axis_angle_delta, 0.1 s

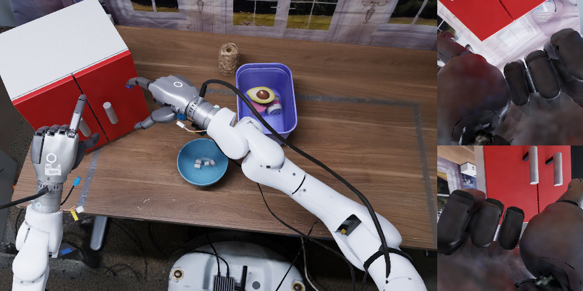R 513 308 297, 0 68 -74, -91 -31 -28, 91, tips -71 -111 235, -70 -219 234, -22 -139 132, -6 -145 127, 10 -152 120. L 450 419 332, 92 3 -38, 38 15 91, 92, tips -65 117 220, -69 227 219, -24 151 121, -4 154 117, 18 153 117. Camera 25 59 1118, 44 5 -90, 11 -99 0

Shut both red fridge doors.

done
